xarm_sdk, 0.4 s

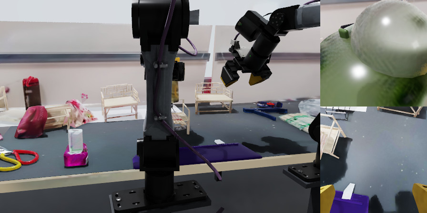R 276 -120 196, 62 7 -78, 11 -99 0, 92. L 396 95 217, 87 -41 -29, -43 -90 1, 77. Camera -497 368 339, 93 -26 -25, -27 -96 0
right.set_servo_cartesian([275.8, -120.4, 196.2, 179.9, -38.9, 6.6])
right.set_gripper_position(842)
left.set_servo_cartesian([396.2, 95.2, 217.4, 177.9, -73.3, -23.2])
left.set_gripper_position(707)

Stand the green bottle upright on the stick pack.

right.set_servo_cartesian([275.5, -120.2, 196.9, 179.7, -38.9, 7.0])
right.set_gripper_position(850)
left.set_servo_cartesian([393.4, 76.8, 205.4, 178.2, -80.0, -24.4])
left.set_gripper_position(328)
